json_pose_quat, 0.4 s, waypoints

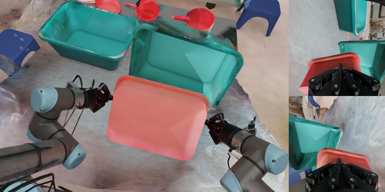R 446 -222 189, 59 47 -65, -61 -27 -75, 0. L 445 184 192, 60 -47 -64, 61 -25 75, 0. Camera -6 1 956, 55 6 -84, 24 -97 9
{"right": {"position": [0.446, -0.222, 0.189], "rotation": [0.390, -0.782, 0.464, -0.146], "gripper": 0.000}, "left": {"position": [0.445, 0.184, 0.192], "rotation": [0.395, 0.777, 0.468, 0.148], "gripper": 0.000}}

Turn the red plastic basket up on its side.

{"right": {"position": [0.448, -0.220, 0.190], "rotation": [0.399, -0.779, 0.459, -0.154]}, "left": {"position": [0.445, 0.182, 0.194], "rotation": [0.402, 0.777, 0.459, 0.155]}}
